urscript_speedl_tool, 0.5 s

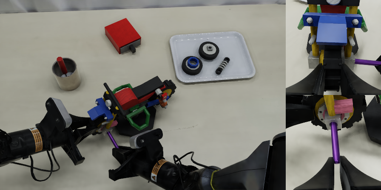R -36 677 198, -71 52 47, 70 49 51, 7. L -111 644 254, 73 51 46, 53 0 -85, 21. Camera 737, 3 88 47, 100 -4 0

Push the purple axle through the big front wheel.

speedl(in_tool([0.020, -0.008, 0.010, -0.14, -0.25, 0.11]), a=5) # right
rq_move(255) # right
speedl(in_tool([0.000, -0.001, 0.000, 0.00, 0.00, 0.00]), a=5) # left
rq_move(205) # left
